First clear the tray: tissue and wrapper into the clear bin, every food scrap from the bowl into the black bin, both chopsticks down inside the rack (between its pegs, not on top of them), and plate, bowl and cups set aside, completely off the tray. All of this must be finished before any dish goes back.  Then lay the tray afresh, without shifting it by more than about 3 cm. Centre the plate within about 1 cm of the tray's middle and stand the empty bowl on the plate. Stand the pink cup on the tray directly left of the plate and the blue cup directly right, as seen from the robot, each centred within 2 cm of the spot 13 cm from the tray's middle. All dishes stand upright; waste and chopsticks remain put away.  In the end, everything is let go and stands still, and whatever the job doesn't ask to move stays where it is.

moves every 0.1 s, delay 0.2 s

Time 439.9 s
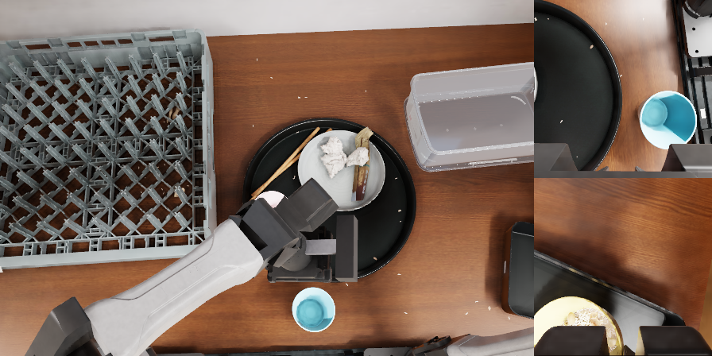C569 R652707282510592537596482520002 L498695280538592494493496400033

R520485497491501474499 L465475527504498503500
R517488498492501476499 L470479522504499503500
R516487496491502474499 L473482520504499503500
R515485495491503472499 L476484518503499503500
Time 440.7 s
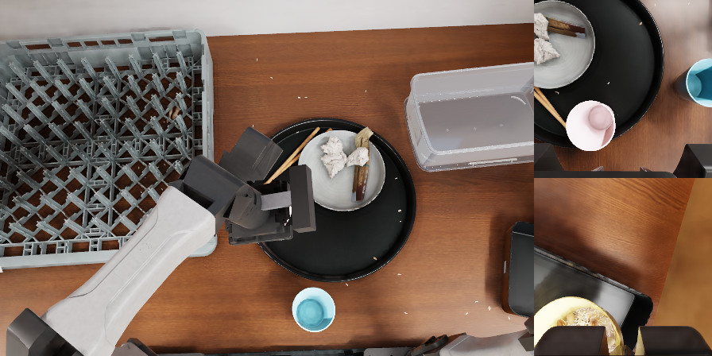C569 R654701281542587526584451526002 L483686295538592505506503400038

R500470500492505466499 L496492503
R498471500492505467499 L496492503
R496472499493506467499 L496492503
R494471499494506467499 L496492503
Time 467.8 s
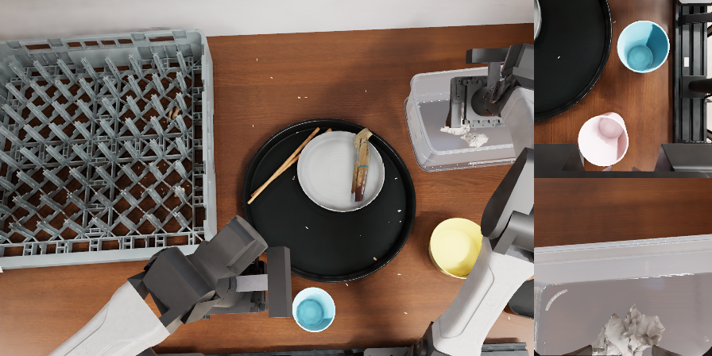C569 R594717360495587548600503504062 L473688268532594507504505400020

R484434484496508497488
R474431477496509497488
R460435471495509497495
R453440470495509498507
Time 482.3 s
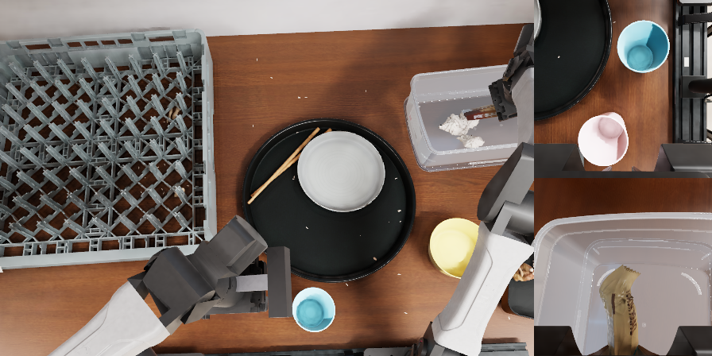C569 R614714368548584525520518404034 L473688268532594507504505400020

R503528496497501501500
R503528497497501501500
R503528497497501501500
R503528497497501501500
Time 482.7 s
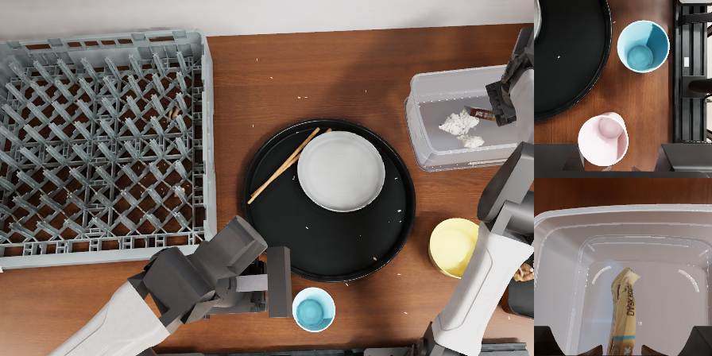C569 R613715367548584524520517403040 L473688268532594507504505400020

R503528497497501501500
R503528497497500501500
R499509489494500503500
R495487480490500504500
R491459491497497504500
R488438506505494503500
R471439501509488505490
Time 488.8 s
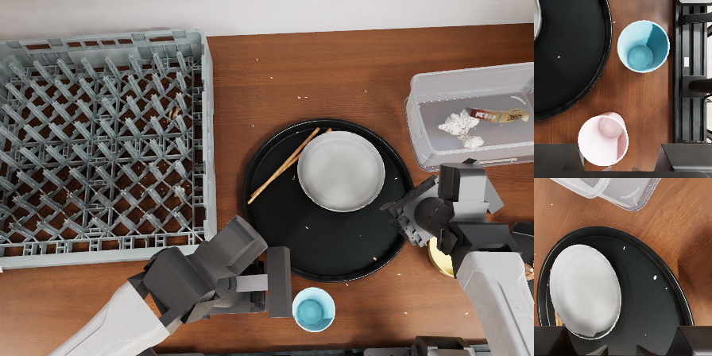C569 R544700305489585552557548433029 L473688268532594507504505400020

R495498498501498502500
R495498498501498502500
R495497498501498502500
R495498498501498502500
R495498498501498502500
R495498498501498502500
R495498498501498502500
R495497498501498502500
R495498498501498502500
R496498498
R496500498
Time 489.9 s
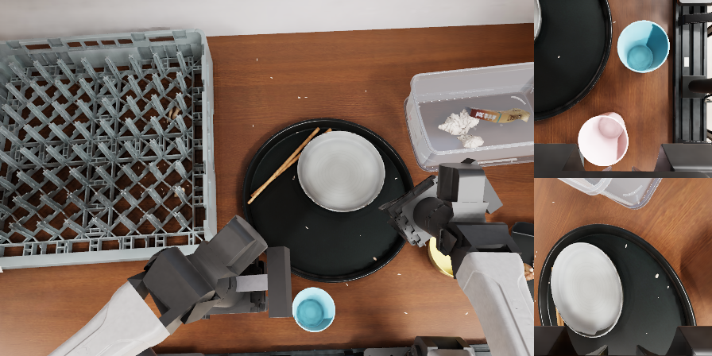C569 R543699304488585552557549434029 L473688268532594507504505400020

R497500498
R497500498
R496505510503498501500 L509498513501496496513
R496511522506497501500 L517497525502492492513
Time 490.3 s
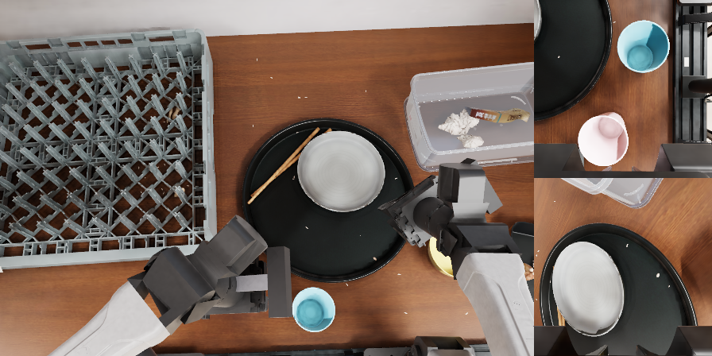C569 R543699304488584552557549434029 L473688268532594507504505400020

R495513526507496501500 L520497530503491491508
R498521525504497501500 L523495539503488490500
R501525523502498500500 L524492545502485489500
R503524520 L522491545502485489500
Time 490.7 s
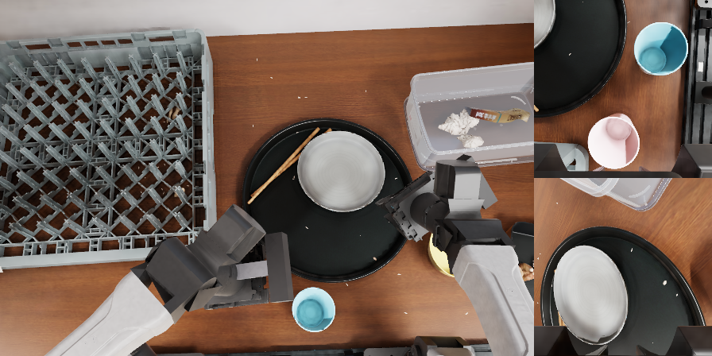C569 R543702308487583554557551435029 L474689273533594510512506401035

R501523517501499500500 L521493547502484489500
R500520515501499499500 L520496546502484489500
R499518514501499499500 L519497545502484490500
R499516513501500499500 L519498548502484490500
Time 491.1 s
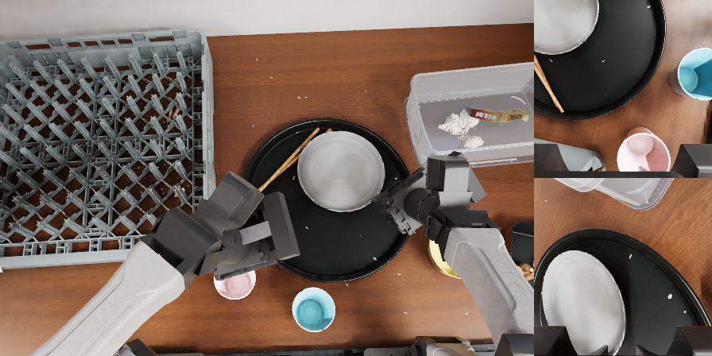C569 R542710313486584552557550435029 L476689285536592516528506404034

R500515512 L519498550503483489500
R500513511501501498500 L518498548503484489500
R499514509 L515501549504483491500
R498515508500502498500 L514503550504483492500
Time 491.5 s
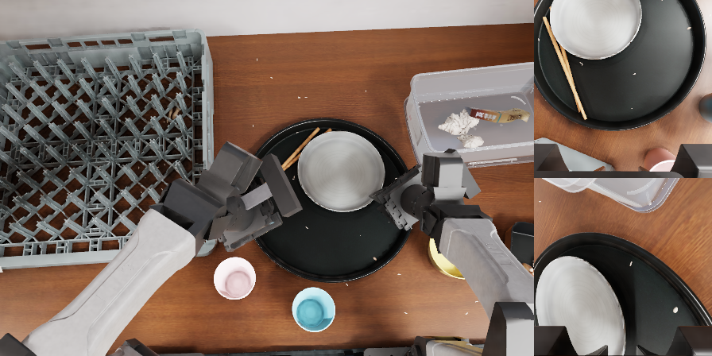C569 R542714316486584552557550435029 L478691297537590523544504410034

R499514507500502498500 L512504550505483493500
R498516506499501498500 L510507551504483494500
R498517505498501497500 L509509552504482495500
R500516504499501497500 L509510547503484496500
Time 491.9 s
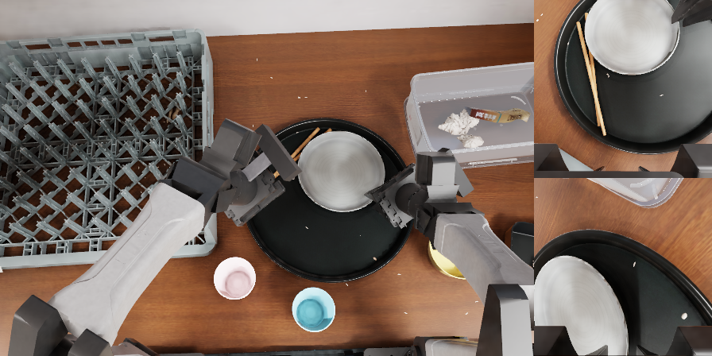C569 R541717317485584552557551435029 L480694309537588529558502419034

R501513504500502497500 L508511540503487496500
R504510504501502497492 L507507527501491497500
R504511503500502497492 L507504518500495497500
R504512502499502497490 L506500514501497498500
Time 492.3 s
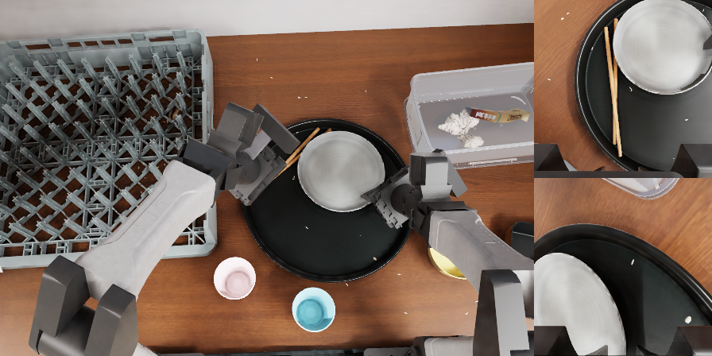C569 R540720317485585551557550435027 L481699319535588533568500427034

R503512501499501497500 L505499512501498498500
R503512500499501497490 L504499511501498498500
R503512499499501497500 L504499511
R503510500499501497488 L504500511
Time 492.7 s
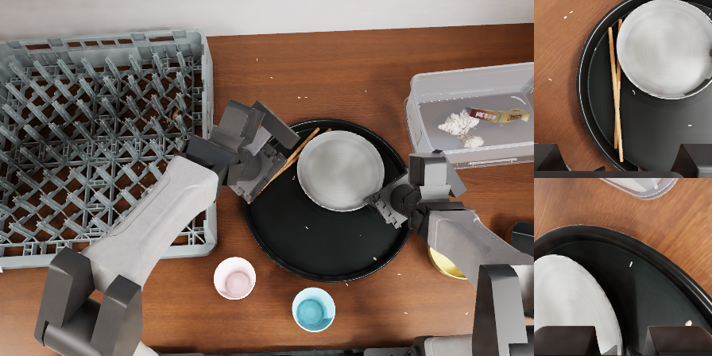C569 R540721318485585551557549434012 L482700320535588533570500428034

R503511499498501497495 L504500511
R504511498498501497500 L504500511
R504510498498501497500 L504499511
R504499490494501497496 L504499511
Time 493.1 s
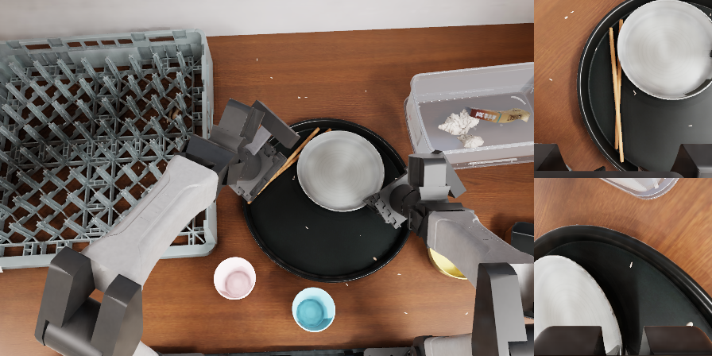C569 R540721318485584552557550435005 L482700320534588533570499429034

R504487482490501497496 L503499509
R504472484491501497496 L503499507
R503461490494501497496 L503500506
R503465497497501497496 L503500506
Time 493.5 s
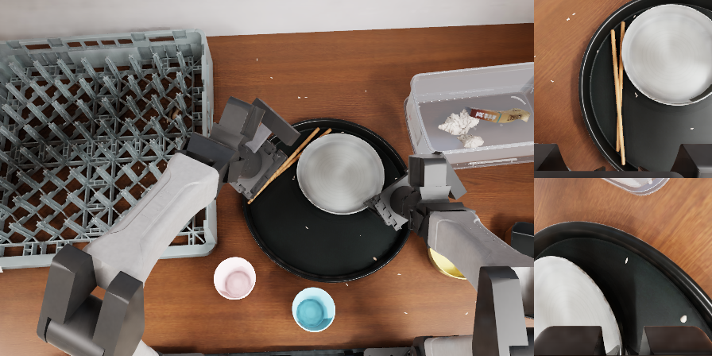C569 R540720316485586548557547433005 L482700321535588533570499429034

R502469502500500498496 L503500506
R502474502500500498496 L503500507
R502475504501500499496 L503500506
R502474507503500499496 L503499506
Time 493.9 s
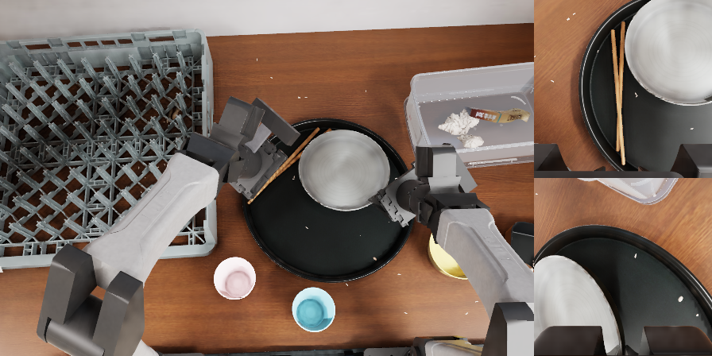C569 R540711315486587547557546432005 L482700321535588533571499429034

R501475509504500499496 L502499505
R501479507504500499496 L502499505
R501481508504500499496 L502499505
R500481508504500499496 L502499505
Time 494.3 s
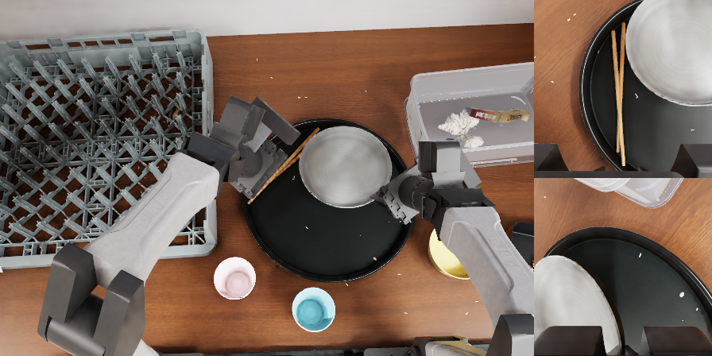C569 R540707315486587547557546432005 L482700322535588534571499429034

R500480510505500500496 L502499505
R500478512506500500496 L502499505
R499478512506499500496 L502499505
R500480511506499500496 L502499504
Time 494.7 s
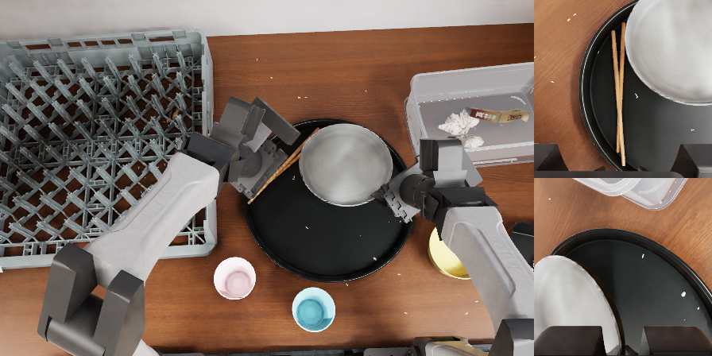C569 R540705316486587548557547432005 L482700322535588534571499429034

R500482509505499500496 L501500503
R500484507504499500496
R500485507504499500496
R500485507504499500496
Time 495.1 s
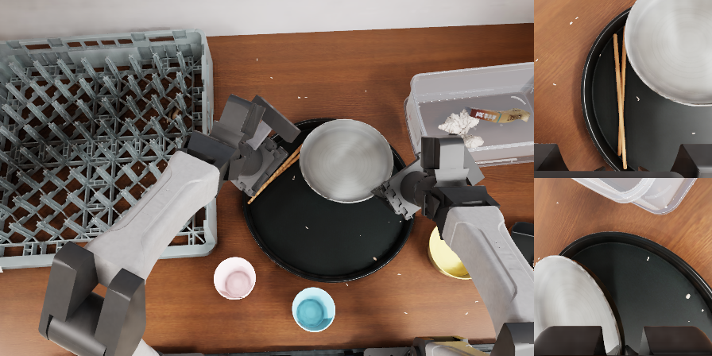C569 R540704317486586550557548433005 L483700323535587535571499430034

R500485507504499500496
R500485507504499500496
R500485507504499500496
R499487507504499500496
R499491504
R499497501
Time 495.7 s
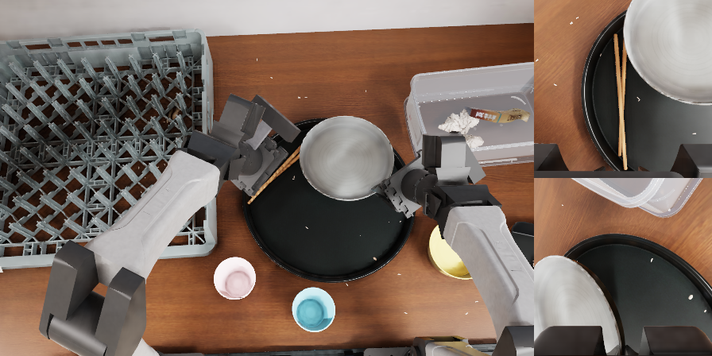C569 R540701318486585552557549434005 L483700323535587535571499430034

R500501499
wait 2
R493504512500495500496 L503500499
R487506525501491501496 L504500498500501500500
R482508538500488502496 L504500498
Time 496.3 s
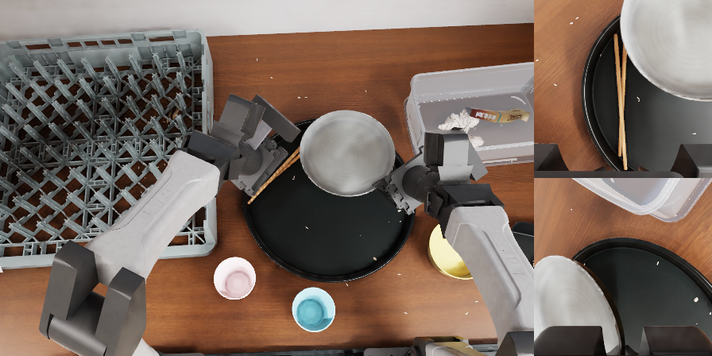C569 R540700319486583553557551435005 L483700323535587535571499430034

R478512543499488502496 L504500498
R479510540500489502496 L503500499
R479512539499489502496 L503500499
R479515539496489502496
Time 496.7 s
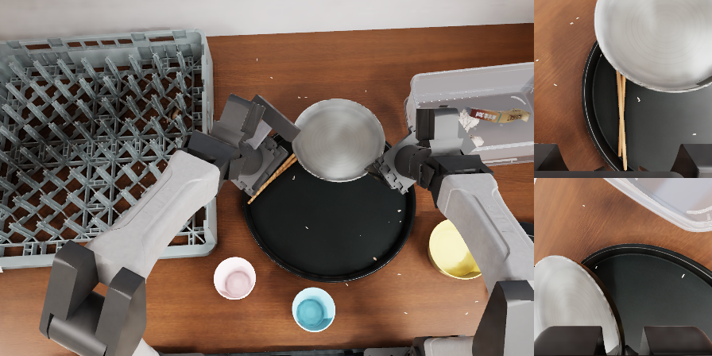C569 R536701329481584550562550439005 L483700323535587535571499430034

R482517530495491502496
R482520526494491501496
R482523522493491501496
R482524526493491501496
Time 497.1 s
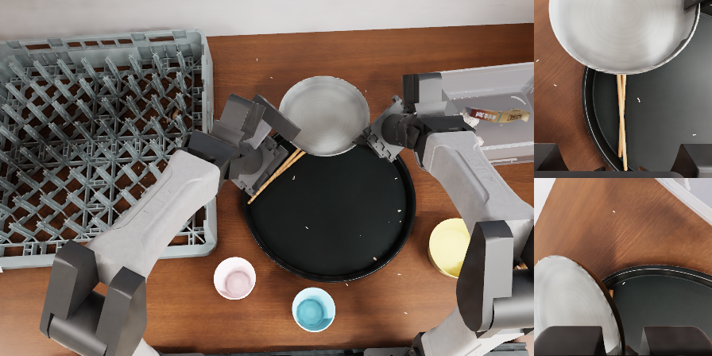C569 R532701343476584549566551445005 L483700323535587535571499430034

R482527529493491502496
R482530528492490502496
R482531526492491502496
R482534524493491501496
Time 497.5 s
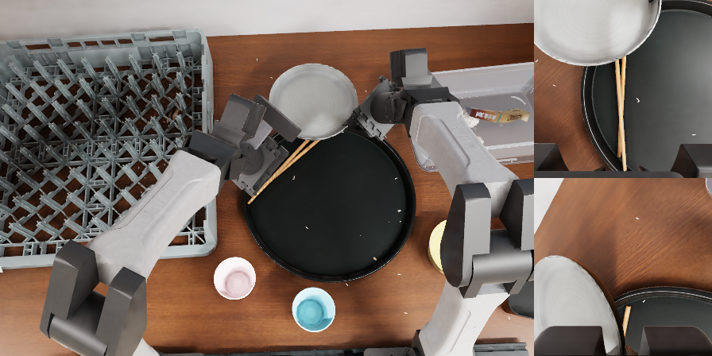C569 R528704355472584546569551449005 L483700323535587535571499430034

R482536522492491501496
R483537520493492501496
R484537523494493501496 L507505509502499500500
R485536523496494501496 L515511518504498499500
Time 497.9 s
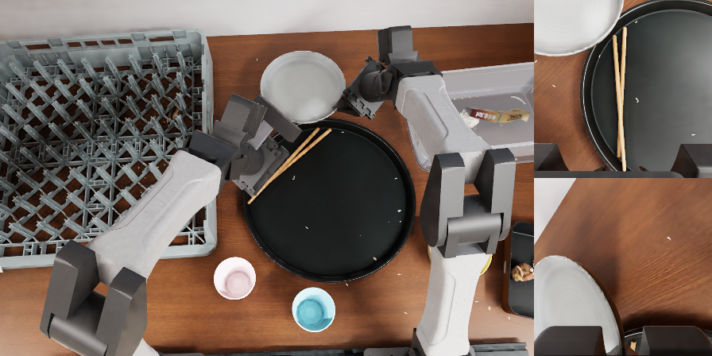C569 R524709368468584544572552454005 L483700323535587535571499430034

R486532518496494501496 L516512519505498498500
R488532511496495501496 L517519519504499499500
R490533505495496501496 L517524519502499500500
R491533501495496501496 L513522517
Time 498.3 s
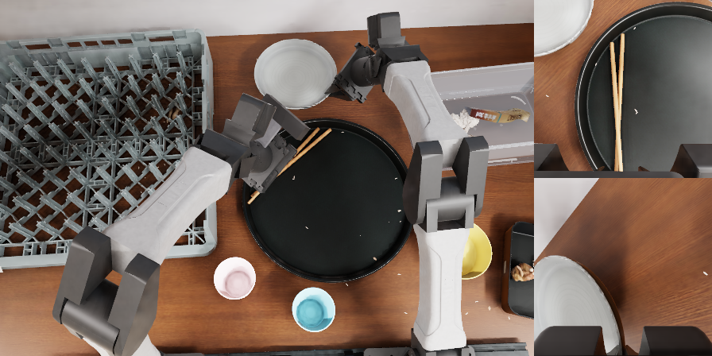C569 R521713379466583545573553458005 L488704326537586535571499429034

R491534504498497501496 L511522514
R491534507500497501496 L508519512
R492540503499497501496 L504522508502499501500
R492547500498497501496 L500527502500499502500
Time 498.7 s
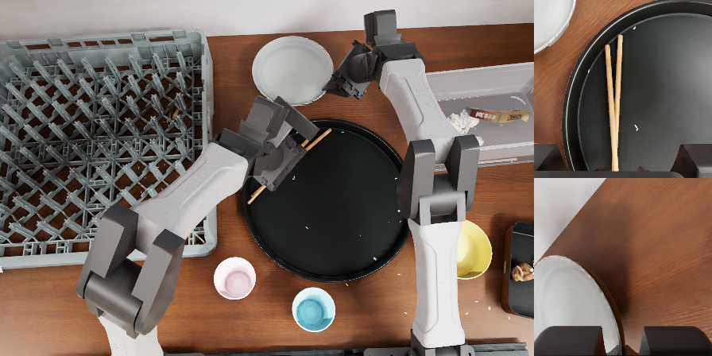C569 R520716382464582545574554459005 L492712330537586534571498429034

R493546496497497501496 L496527498
R494547493496498501496 L494529494498499503500
R494543491495498500514 L491530490497499504500
R494539492496498500508 L489531487495499505500
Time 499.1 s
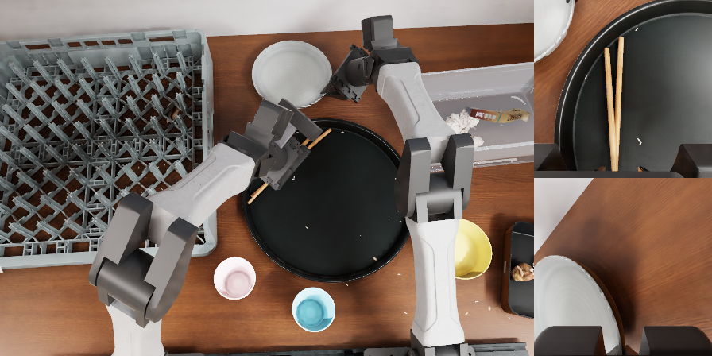C569 R519720383464582545574554460005 L494717332537586536571499429034

R497527492496498500515 L489525487496499504466
R500518489496498500500 L490518489497499503466
R509511483493499500507 L491513490497499503480
R517504477491500500500 L491513487496500503495
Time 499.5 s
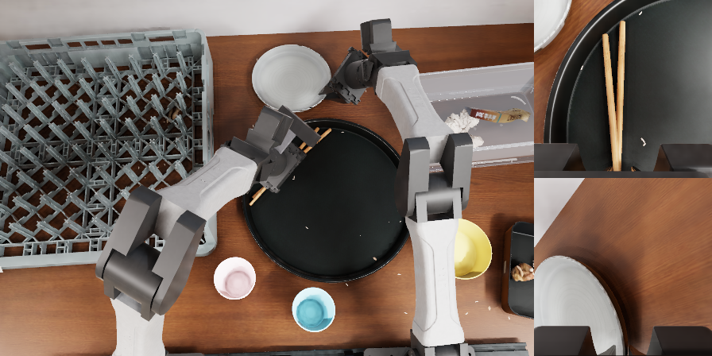C569 R519722382464582544574555460017 L494723332535587535571500430012

R520488479493500499500 L491513486496500503495
R522475481495500498500 L491514486495500503495
R526465485498501496500 L491514486495500503495
R527462485500501494500 L490514486495500503495
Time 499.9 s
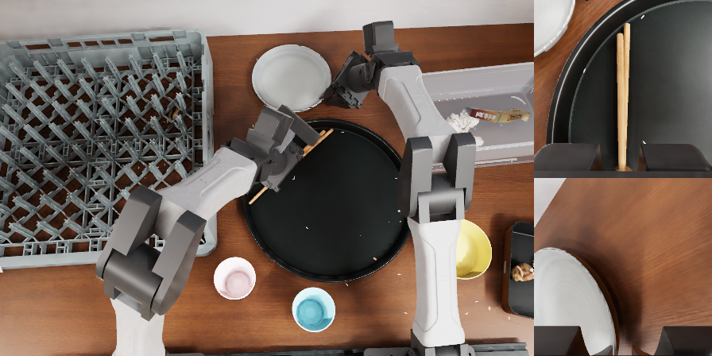C569 R521721379463584541574553458019 L494723332535586536571500430005

R525468483500501494511 L488499483494500504495
R523477480499501494511 L486485480492500505495
R520492479497502494506 L485478479492499505495
R516499482496502495500 L483467475491500506495
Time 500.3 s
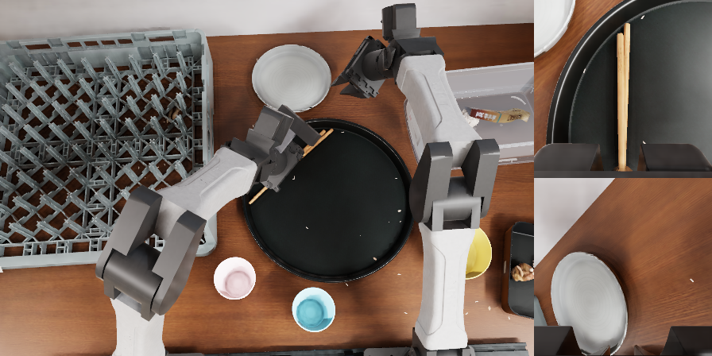C569 R526706378464582545575554461029 L494723332535586536571500430005

R512501485496502496500 L482457474491500505495
R511504488496502497500 L485446480494499504495
R511506489496502497500 L488440487498498502495
R511508490496502497500 L490440490
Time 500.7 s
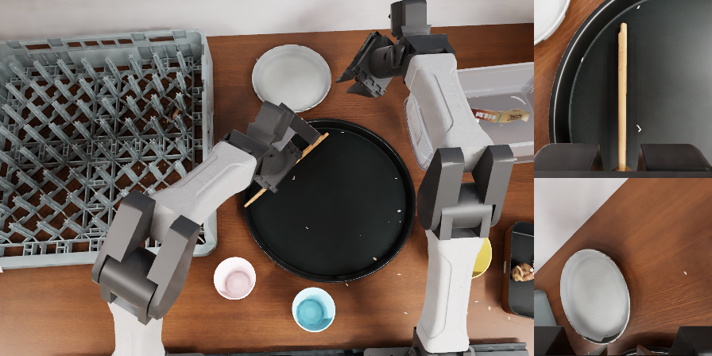C569 R528701375465581546575554462031 L492717329532590530572498430005

R510509491495502497500 L479445491500494501495
R510510491495502497500 L469450491500490501495
R510510491496502497500 L462454490499488501495
R510509493496502497500 L463462492499488502495
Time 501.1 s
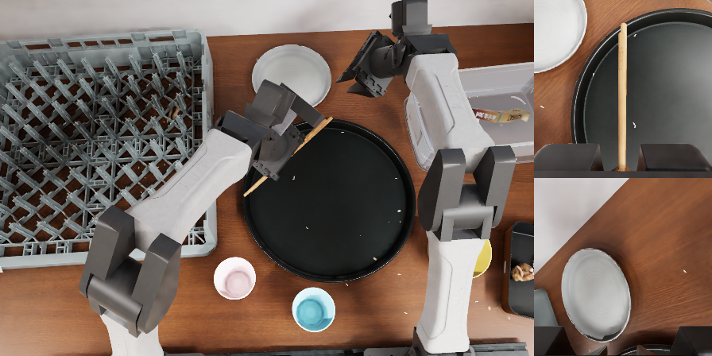C569 R528700375465582546575554462031 L492702329533589532572498431005

R510509493496502497500 L459466491499487502495
R510509493496502497500 L455470486499486503495
R510509493497502497500 L452471482498485503495
R510508493497502497500 L447472483499483503495
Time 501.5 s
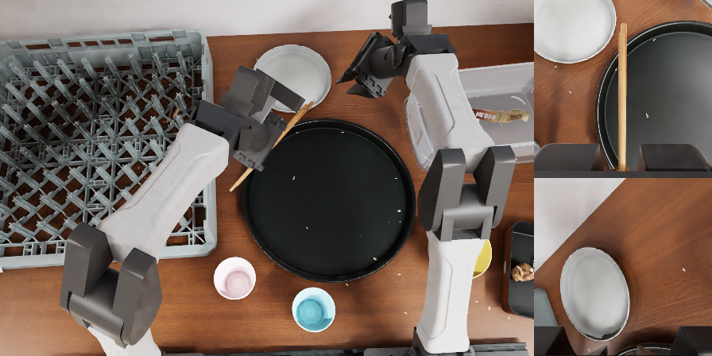C569 R528700374465582545575554462031 L483693330529589536580497441005

R510508494497502497500 L445477483499482502495
R509506495498502497500 L447483482498483502495
R508506495498502497500 L446491480497482503495
R508506495498502497500 L446495480496482503495
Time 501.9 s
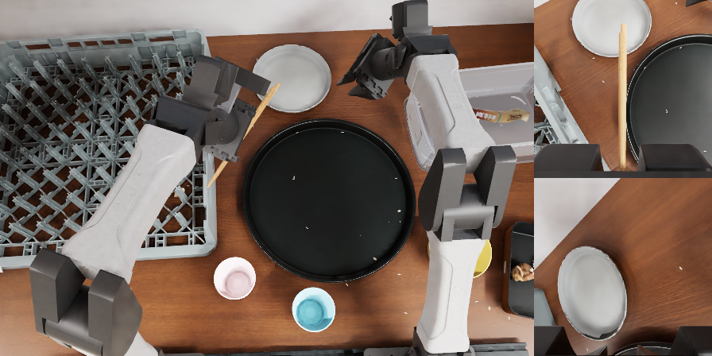C569 R528701374465582545575553461031 L471685331525587543588498453005

R508505496498502497500 L449498479496483502495
R508505496498502497500 L448499484499482502495
R508505496498502497500 L448499487501482501495
R508505496498502497500 L452498492504483501495
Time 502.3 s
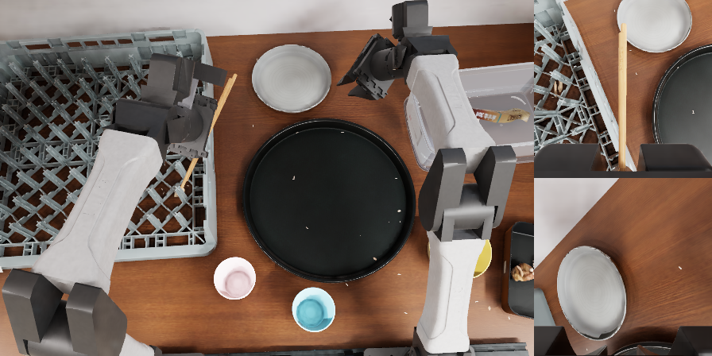C569 R528701374465582545575553461031 L456683331516587547595499469005

R508505496498502497500 L453500494504483501495
R508505496498502497500 L456502494504484502495
R507504496498501497500 L460503493503486502495
R505504496 L470501492502490502495
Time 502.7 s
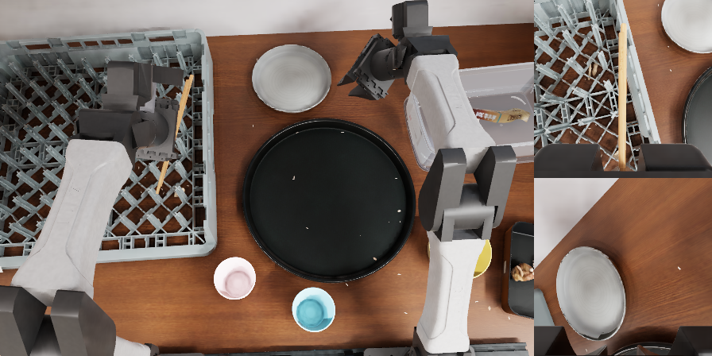C569 R529701374466583545575553460031 L442685330508587549599499486005

R503502497 L476500492502491501495
R501501498 L479501492502492501495
L479503490501493501495
L480503490500493501495
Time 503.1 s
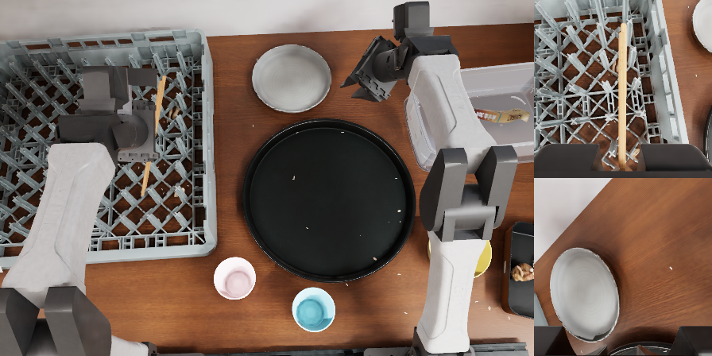C569 R530702373468584544576551459031 L434686330503587550600499497005

L483501490500494501495
L487500491501495501495
L488502491500496501495
L488504491500496501495
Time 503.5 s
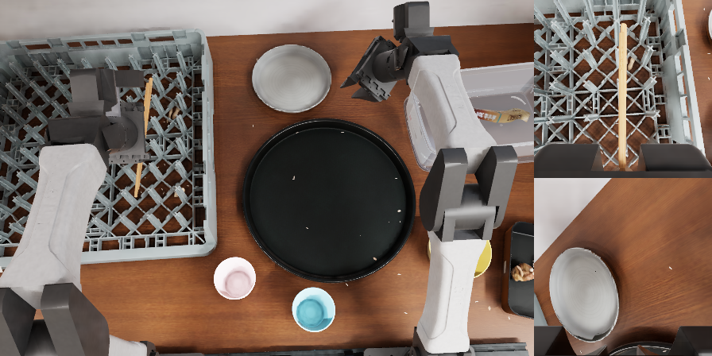C569 R530702373468584544576550459031 L429687330500587550600499502005

L487505491499496501495
L487506491498496501495
L490506491498497501495
L492506491498497501495
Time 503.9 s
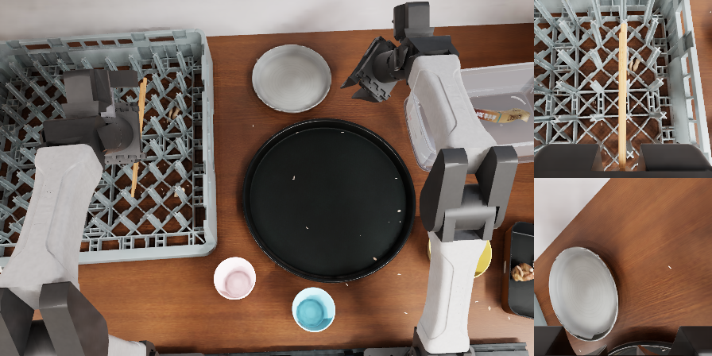C569 R530702373468584543576550459031 L427688330499586550600499504005

L494506492498498501495
L494506492
L494506492
L494506492
L494506492
L495505492
L496503493
